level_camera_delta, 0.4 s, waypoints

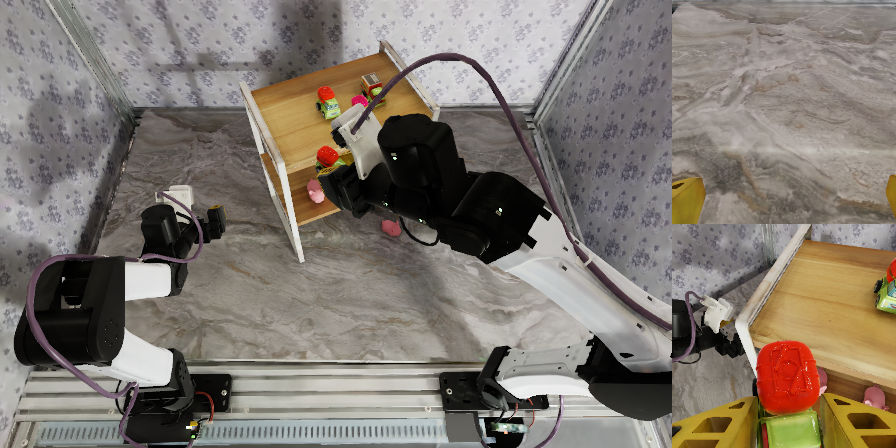R -2 467 364, -63 45 63, 71 2 70, 29. L -328 783 490, -3 45 89, 100 -2 4, 93. Camera 852, 0 86 50, 100 1 0

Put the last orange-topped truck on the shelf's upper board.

R501483520491537491495 L500500500
